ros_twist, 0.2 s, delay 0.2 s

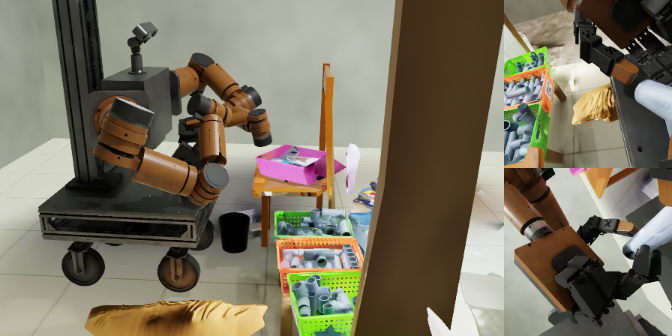R 145 -75 308, 2 99 -17, 95 3 30, 57, tips -94 -72 150, -108 -131 156, -84 -149 152, -37 -90 42, -19 -109 35. L 133 2 329, 11 -50 -86, -83 -53 21, 28, tips -95 78 145, -101 121 149, -62 118 142, -36 90 43, -18 109 35. Camera 568 -1835 973, -10 93 -34, 99 11 0

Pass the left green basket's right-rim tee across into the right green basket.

right_twist: {linear: {x: 0.003, y: 0.051, z: -0.005}, angular: {x: 0.00, y: 0.00, z: 0.00}}
right_gripper: {position: 0.056}
right_thumb: {thumb_x: 0.000, thumb_y: 0.000, thumb_z: 0.000}
right_index: {index_x: 0.000, index_y: 0.000, index_z: 0.000}
right_middle: {middle_x: 0.000, middle_y: 0.000, middle_z: 0.000}
right_ring: {ring_x: 0.000, ring_y: 0.000, ring_z: 0.000}
right_little: {little_x: 0.000, little_y: 0.000, little_z: 0.000}
left_twist: {linear: {x: 0.000, y: 0.000, z: 0.000}, angular: {x: 0.00, y: 0.00, z: 0.00}}
left_gripper: {position: 0.026}
left_thumb: {thumb_x: 0.000, thumb_y: 0.000, thumb_z: 0.000}
left_index: {index_x: 0.000, index_y: 0.000, index_z: 0.000}
left_middle: {middle_x: 0.000, middle_y: 0.000, middle_z: 0.000}
left_ring: {ring_x: 0.000, ring_y: 0.000, ring_z: 0.000}
left_little: {little_x: 0.000, little_y: 0.000, little_z: 0.000}
